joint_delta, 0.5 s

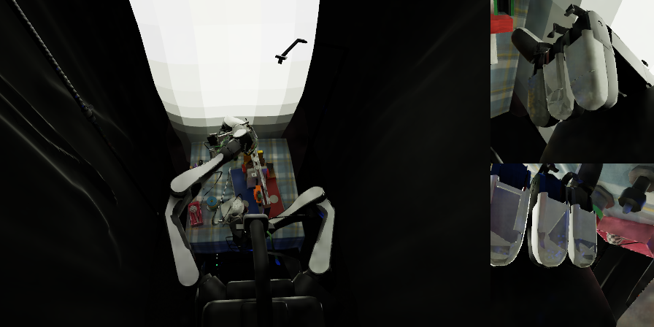R joints -30 -104 41 88 91 -155, 278 59 32, -4 27 -96, -99 -17 0, 64, tips 39 119 72, 43 32 86, 26 79 3, 39 82 -12, 57 74 -22. L joints 1 -103 103 58 58 13, 595 69 146, -9 -1 -100, 99 13 -9, 38, tips 22 -104 81, 24 -45 87, 19 -76 14, 35 -76 4, 52 -75 -7. Camera -126 46 1162, 52 -3 -85, -4 -100 1

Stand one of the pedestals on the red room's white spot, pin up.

R504507516494442532487t500496500i501504499 L500500500500500500506t500500500i500500500
